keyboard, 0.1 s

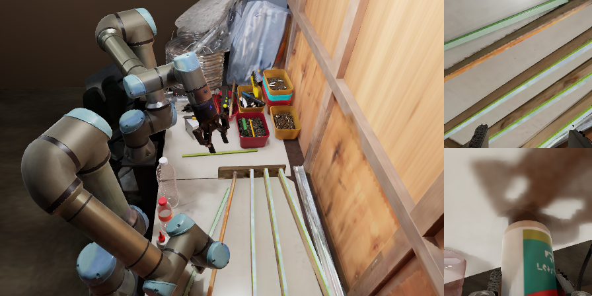R -198 1048 539, -63 67 40, -54 0 -84, 42. L -4 753 766, 35 88 -32, 68 0 73, 62. Camera 1115, 0 71 71, 100 -1 0

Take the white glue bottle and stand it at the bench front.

R> x40
